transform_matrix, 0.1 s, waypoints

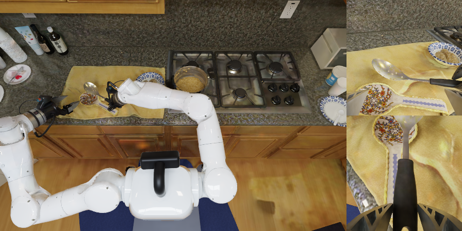R 494 270 115, 33 49 -80, 82 -57 -1, 26. L 463 452 212, 77 -48 -41, -48 -87 13, 85. Camera -133 -28 1075, 48 -3 -87, -5 -100 1
right matrix: 0.462 0.822 0.334 0.494 0.657 -0.570 0.493 0.270 0.596 -0.008 -0.803 0.115; gripper: 0.026
left matrix: 0.419 -0.476 0.773 0.463 -0.096 -0.870 -0.484 0.452 0.903 0.129 -0.410 0.212; gripper: 0.085

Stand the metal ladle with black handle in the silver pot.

right matrix: 0.486 0.792 0.369 0.496 0.633 -0.610 0.477 0.214 0.603 0.002 -0.798 0.146; gripper: 0.001
left matrix: 0.417 -0.467 0.780 0.463 -0.088 -0.875 -0.476 0.451 0.905 0.130 -0.406 0.212
